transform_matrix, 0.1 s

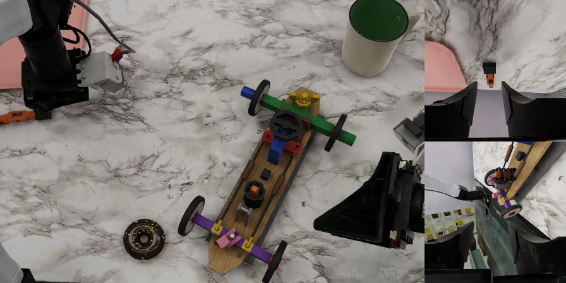R 133 -124 160, 27 87 -42, 11 -46 -88, 61. L 365 350 57, -2 16 -99, -97 -23 -1, 41. Camera 1 -1 697, 41 6 -91, 4 -100 -5
right matrix: 0.956 0.108 0.274 0.133 -0.197 -0.459 0.866 -0.124 0.219 -0.882 -0.418 0.160; gripper: 0.061
left matrix: 0.226 -0.974 -0.025 0.365 -0.961 -0.227 0.158 0.350 -0.159 -0.012 -0.987 0.057; gripper: 0.041

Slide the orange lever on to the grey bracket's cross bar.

left matrix: 0.213 -0.977 -0.025 0.368 -0.966 -0.214 0.142 0.349 -0.144 -0.006 -0.990 0.054; gripper: 0.040
